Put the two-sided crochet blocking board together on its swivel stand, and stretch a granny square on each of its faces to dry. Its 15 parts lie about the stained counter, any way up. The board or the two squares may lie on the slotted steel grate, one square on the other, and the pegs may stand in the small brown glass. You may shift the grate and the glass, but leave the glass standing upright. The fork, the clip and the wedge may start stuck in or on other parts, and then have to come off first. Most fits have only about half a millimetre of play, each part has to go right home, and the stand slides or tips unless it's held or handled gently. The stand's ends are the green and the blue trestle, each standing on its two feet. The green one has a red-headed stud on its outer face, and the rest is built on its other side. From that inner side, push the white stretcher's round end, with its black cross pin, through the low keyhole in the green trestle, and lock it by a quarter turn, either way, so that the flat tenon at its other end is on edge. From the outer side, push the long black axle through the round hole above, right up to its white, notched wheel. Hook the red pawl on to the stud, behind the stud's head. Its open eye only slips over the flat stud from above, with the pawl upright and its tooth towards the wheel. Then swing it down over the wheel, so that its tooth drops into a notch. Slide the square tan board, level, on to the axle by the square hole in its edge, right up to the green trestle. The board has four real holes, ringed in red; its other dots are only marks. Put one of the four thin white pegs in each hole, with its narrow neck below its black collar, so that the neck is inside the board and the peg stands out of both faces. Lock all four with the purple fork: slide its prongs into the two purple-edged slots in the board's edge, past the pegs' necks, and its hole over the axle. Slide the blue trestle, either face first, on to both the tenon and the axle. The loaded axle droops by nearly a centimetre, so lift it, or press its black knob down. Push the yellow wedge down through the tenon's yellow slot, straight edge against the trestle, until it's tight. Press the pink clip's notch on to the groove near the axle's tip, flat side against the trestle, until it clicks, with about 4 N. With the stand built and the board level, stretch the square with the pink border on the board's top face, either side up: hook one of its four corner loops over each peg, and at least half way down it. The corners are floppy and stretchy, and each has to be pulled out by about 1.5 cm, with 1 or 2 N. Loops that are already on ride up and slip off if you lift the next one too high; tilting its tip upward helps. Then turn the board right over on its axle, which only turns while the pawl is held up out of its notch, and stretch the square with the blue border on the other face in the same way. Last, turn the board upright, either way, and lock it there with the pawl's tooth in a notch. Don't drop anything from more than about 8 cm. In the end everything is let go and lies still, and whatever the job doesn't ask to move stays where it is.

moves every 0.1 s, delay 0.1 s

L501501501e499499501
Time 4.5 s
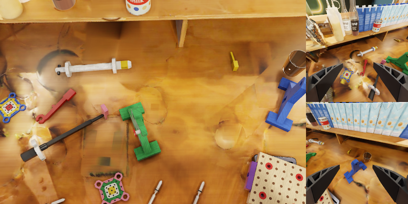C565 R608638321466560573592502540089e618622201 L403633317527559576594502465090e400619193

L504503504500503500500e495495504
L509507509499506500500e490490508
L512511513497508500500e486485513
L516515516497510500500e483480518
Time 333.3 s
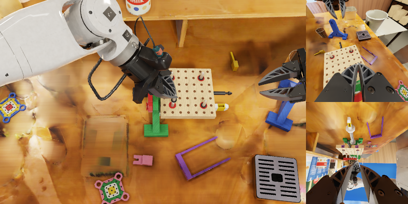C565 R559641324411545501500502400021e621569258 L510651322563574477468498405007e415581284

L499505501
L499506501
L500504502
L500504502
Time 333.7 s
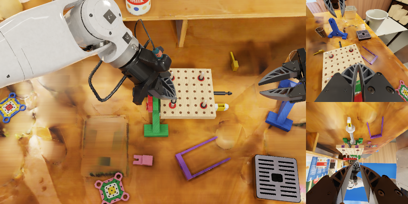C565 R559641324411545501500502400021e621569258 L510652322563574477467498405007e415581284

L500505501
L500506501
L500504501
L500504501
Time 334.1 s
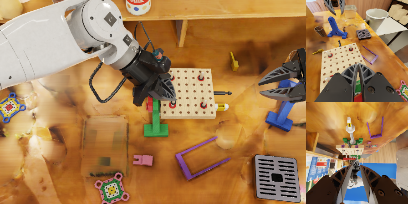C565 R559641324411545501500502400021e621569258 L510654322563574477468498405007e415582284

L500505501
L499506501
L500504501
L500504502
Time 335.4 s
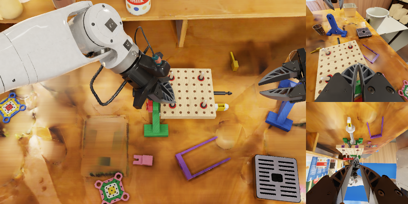C565 R559641324411545501500502400021e621569258 L510658322563574477467498406009e416584284

L500500501500500500511
hold
hold
hold
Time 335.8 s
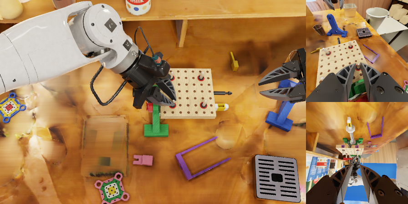C565 R559641324411545501500502400021e621569258 L510658323563574477467498406022e415584284

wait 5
L492491503
L485483505
L477478508
L474479506
L469482505
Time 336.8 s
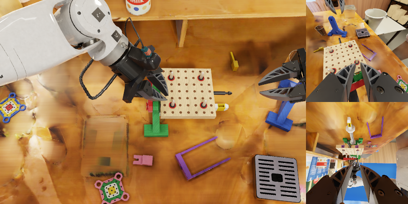C565 R559641324411545501500502400021e621569258 L503652324563574476467497406022e413582282

L470486503
L473489502
L485494500
L488496500
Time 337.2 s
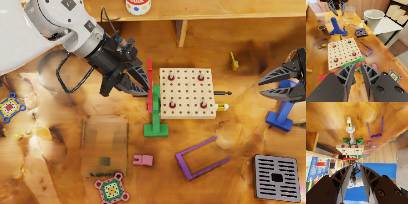C565 R559641324411545501500502400021e621569258 L493647325563574477467498406022e407580277

L487496498
L486495499
L489496499
L491497500
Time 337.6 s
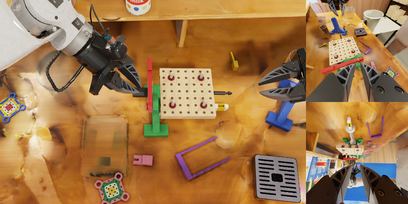C565 R559641324411545501500502400021e621569258 L488645324563574477467498406022e405579275

L492498500
L493499500
L494499500e499493497
L494499499e500492498
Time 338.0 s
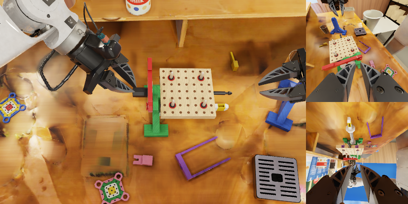C565 R559641324411545501500502400021e621569258 L485644324563574476467498406022e404579274

L495498501
L496498500
L497499500
hold
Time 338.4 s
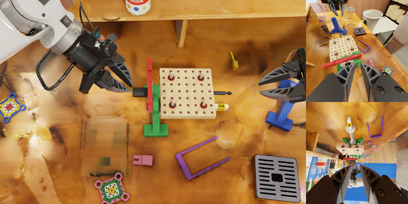C565 R559641324411545501500502400021e621569258 L484643324563574477467498406022e404577273

hold
hold
R495499500e498498502
R482495502499498497500e494492507
R463490503498496493500e486483513
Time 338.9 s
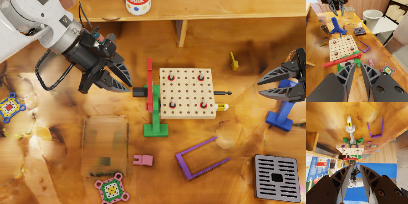C565 R558641324411546501500501400021e620567259 L483643324563574477467498406022e404577273

R444488501498494490500e478475518
R432492492497492485500e470469522
R428500480498490480500e463465522
R429509467500488476500e456463521
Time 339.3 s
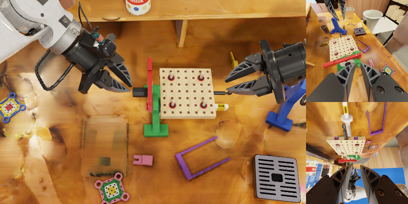C565 R536638324421561493506496400021e611558266 L483643324563574477467498406022e404577273

R439520456502486473500e451465519
R453528448505485471500e447467515
R471533446508484470500e446470510
R488533447510484471500e447475506
